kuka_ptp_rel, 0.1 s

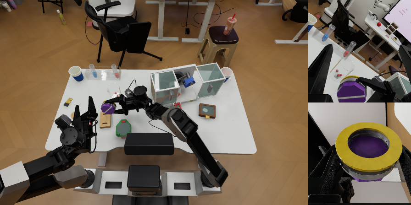R joints 48 139 -97 -33 50 98, 308 192 171, -10 99 -10, -23 -12 -97, 72. L joints -48 62 -28 -40 61 -32, 251 264 305, 97 22 8, 13 -79 60, 85. Camera -93 -26 896, 51 -1 -86, 0 -100 1

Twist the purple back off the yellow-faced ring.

R: PTP_REL {A1 0.03, A2 -0.09, A3 0.08, A4 -0.42, A5 -0.09, A6 0.06}
R: GRIP(55.4)
L: PTP_REL {A1 -0.93, A2 0.73, A3 1.02, A4 3.80, A5 -2.33, A6 1.46}
L: GRIP(86.4)
